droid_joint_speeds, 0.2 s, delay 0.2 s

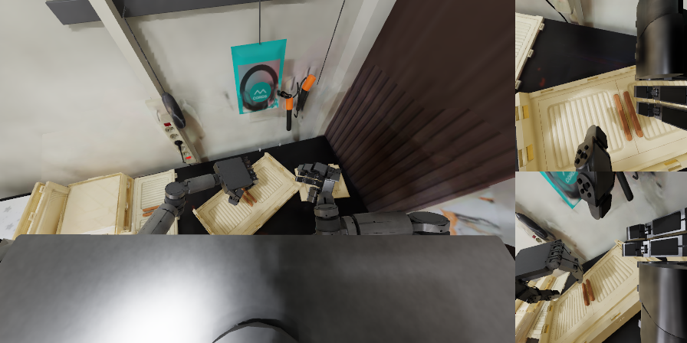R joints 128 -89 -10 84 7 -102 22, 382 -180 256, 53 83 -17, 16 10 98, 50, tips -107 -44 148, -127 -97 150, -102 -113 151, -52 -80 38, -35 -101 38. L joints -87 -100 -86 69 -64 -44 -71, 333 100 165, -10 37 -92, 93 -29 -22, 76, tips -107 43 150, -140 123 147, -116 142 149, -47 84 40, -28 104 41. Torso joints 11. Base. Camera 38 -2 906, 48 1 -88, 0 -100 -1

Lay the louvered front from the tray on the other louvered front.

[0.00, 0.00, 0.00, 0.00, 0.00, 0.00, 0.00, 0.70, 0.000, 0.000, 0.000, 0.000, 0.000, 0.000, 0.000, 0.000, 0.000, 0.000, 0.000, 0.000, 0.000, 0.000, 0.000, 0.00, 0.00, 0.00, 0.00, 0.00, 0.00, 0.00, 0.56, 0.000, 0.000, 0.000, 0.000, 0.000, 0.000, 0.000, 0.000, 0.000, 0.000, 0.000, 0.000, 0.000, 0.000, 0.000, 0.000, -0.002, -0.005, -0.10]
